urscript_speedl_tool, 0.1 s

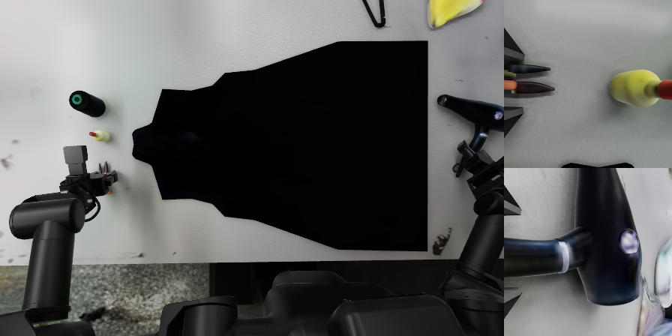R 864 947 66, 31 71 64, 90 0 -43, 71. L -387 954 -27, -2 97 26, 100 0 7, 47. Camera 968, 9 100 0, 100 -9 0

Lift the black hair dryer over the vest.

speedl(in_tool([0.000, 0.000, 0.000, 0.00, 0.00, 0.00]), a=5) # right
rq_move(97) # right
speedl(in_tool([0.000, 0.000, 0.000, 0.00, 0.00, 0.00]), a=5) # left
rq_move(140) # left
